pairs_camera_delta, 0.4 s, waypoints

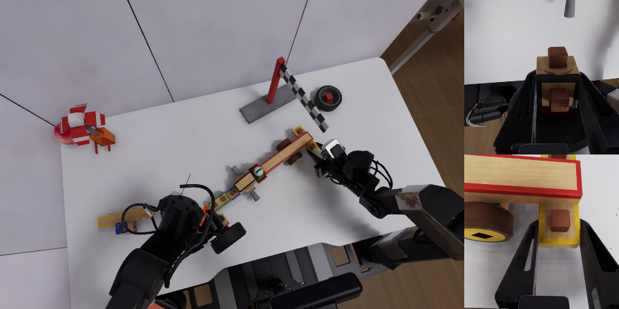R 257 -19 810, -46 -55 70, 81 -59 7, 31. L -37 165 619, 46 -4 89, 68 -63 -38, 31. Camera 823, 0 -28 -96

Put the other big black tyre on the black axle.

R: position x=+18 y=-33 z=+9 rotation rx=+0.4 ry=-0.7 rz=-0.6 grip=-31 | L: position x=+0 y=+0 z=+0 rotation rx=+0.1 ry=+0.0 rz=+0.0 grip=-31
